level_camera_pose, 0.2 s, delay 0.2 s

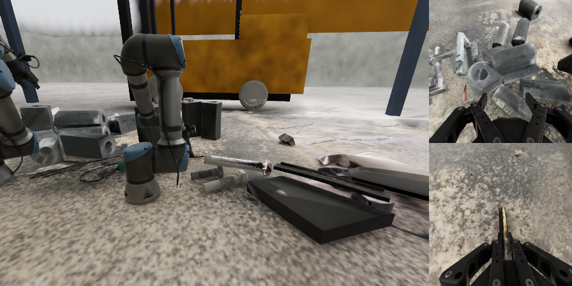R -142 491 1165, 37 93 2, 5 0 -100, 18. L -1090 93 1233, 5 87 48, 99 1 -13, 88. Camera 509, 0 33 94, 100 -1 0
R465623541537593502505500400018 L227523558505587548599501487088

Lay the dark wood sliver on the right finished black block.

R465620541537593502505500400001
